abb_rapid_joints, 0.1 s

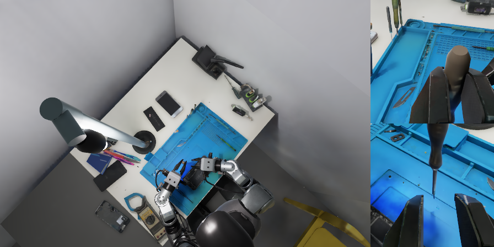R joints 9 -8 1 -51 -11 45 46, 223 -89 86, 70 54 -46, 61 -79 0, 20. L joints -29 14 -16 -21 -7 39 -54, 257 -61 131, 21 -95 -22, -98 -22 2, 10. Camera 245 -55 1079, 13 -14 -98, -72 -69 0
T_ROB_R: MoveAbsJ [9.3,-8.4,1.3,-50.5,-10.5,44.8,46.4], vmax, fine, tool0;
T_ROB_R: g_MoveTo 19.6;
T_ROB_L: MoveAbsJ [-28.8,14.4,-16.3,-21.0,-7.1,38.7,-53.7], vmax, fine, tool0;
T_ROB_L: g_MoveTo 9.6;

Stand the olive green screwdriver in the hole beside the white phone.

T_ROB_R: MoveAbsJ [11.6,-8.1,-6.8,-47.2,-6.2,37.5,48.2], vmax, fine, tool0;
T_ROB_R: g_MoveTo 20.5;
T_ROB_L: g_MoveTo 0.0;
